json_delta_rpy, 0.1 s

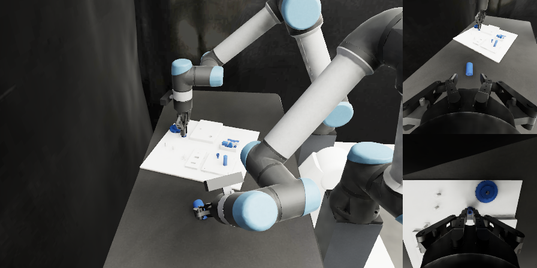R 590 -112 40, 0 0 -100, -26 -97 0, 14. L 452 393 116, 31 -67 -67, -91 -42 0, 59. Camera 441 1030 771, 5 -84 -55, -100 -7 0

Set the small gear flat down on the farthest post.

{"right": {"position": {"x": 10.3, "y": 11.5, "z": 3.1}, "grip": 0.00}}
